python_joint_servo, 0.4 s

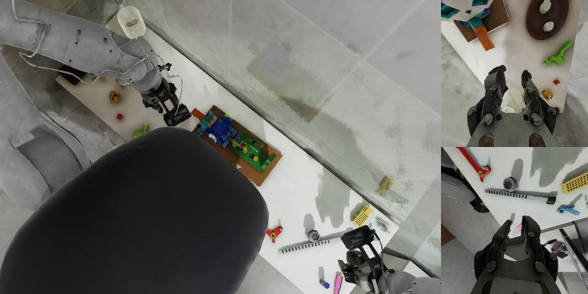R joints -103 53 61 -114 -7 -42 2, 257 -384 118, -5 35 -94, 83 -50 -24, 23. L joints 120 30 -99 -128 49 -36 -19, 274 275 92, 2 -19 -98, -95 29 -7, 30. Camera 156 -38 994, 14 12 -98, 65 -76 0
right.servo_j([-1.802, 0.928, 1.073, -1.989, -0.123, -0.737, 0.036])
right.gripper.move(0.023)
left.servo_j([2.095, 0.519, -1.731, -2.230, 0.858, -0.623, -0.333])
left.gripper.move(0.030)

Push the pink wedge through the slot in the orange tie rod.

right.servo_j([-2.047, 1.097, 1.067, -2.021, 0.368, -0.414, 0.252])
right.gripper.move(0.025)
left.servo_j([1.570, 0.517, -0.991, -2.372, 1.585, -0.526, 0.021])
left.gripper.move(0.024)
